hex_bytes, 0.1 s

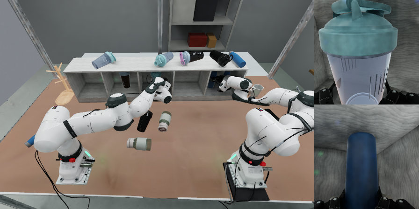R 498 795 1154, -35 40 85, -93 0 -38, 52. L -22 849 1173, -26 19 95, 97 4 26, 75. Camera 967, -1 70 71, 100 1 0

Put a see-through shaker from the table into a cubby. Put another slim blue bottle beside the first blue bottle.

81A800809800800800DFA7DE7FE8088008008009A1
